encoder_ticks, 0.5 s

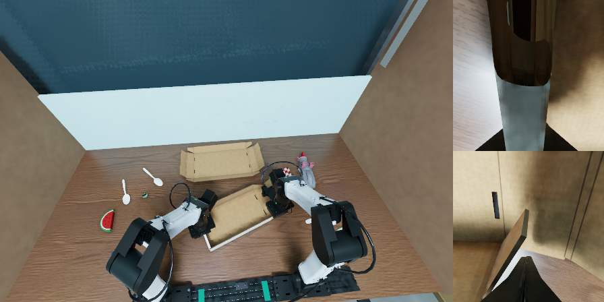R joints 6 96 57 -52 0 -16, 268 -223 44, -2 1 -100, 36 -93 -2, 0. L joints -33 98 52 -46 1 -54, 223 106 22, -1 1 -100, 36 -93 -1, 8. Camera -45 9 872, 65 -4 -76, -8 -100 -2
2118,3143,2692,1457,2044,1869,0,1670,3159,2645,1525,2058,1439,8

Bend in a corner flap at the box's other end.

2167,3253,2799,1445,2055,1921,0,1670,3159,2645,1525,2058,1438,0
